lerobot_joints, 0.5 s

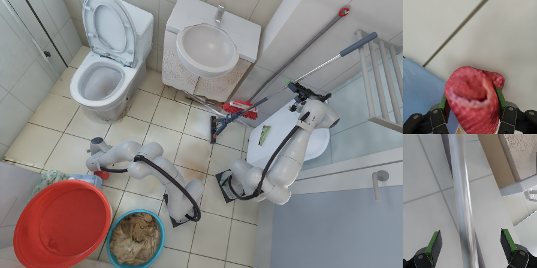R joints -51 -38 -3 -121 62 124 132, 393 -518 840, 95 -4 -31, 15 93 34, 88. L joints 26 55 18 -96 12 143 14, 431 694 41, -29 23 -93, 20 -93 -30, 67. Camera 27 414 1599, 26 -34 -90, -37 -90 24
{"right_j1.pos": -51.1, "right_j2.pos": -38.0, "right_j3.pos": -3.2, "right_j4.pos": -121.3, "right_j5.pos": 62.3, "right_j6.pos": 123.9, "right_j7.pos": 132.4, "right_grip.pos": 100, "left_j1.pos": 26.2, "left_j2.pos": 55.1, "left_j3.pos": 17.6, "left_j4.pos": -95.8, "left_j5.pos": 11.6, "left_j6.pos": 142.7, "left_j7.pos": 13.5, "left_grip.pos": 76}

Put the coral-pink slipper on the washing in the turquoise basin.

{"right_j1.pos": -52.2, "right_j2.pos": -40.8, "right_j3.pos": -6.3, "right_j4.pos": -121.2, "right_j5.pos": 60.1, "right_j6.pos": 119.3, "right_j7.pos": 133.5, "right_grip.pos": 100, "left_j1.pos": 22.8, "left_j2.pos": 49.9, "left_j3.pos": 17.7, "left_j4.pos": -99.5, "left_j5.pos": 11.9, "left_j6.pos": 140.1, "left_j7.pos": 11.5, "left_grip.pos": 31}
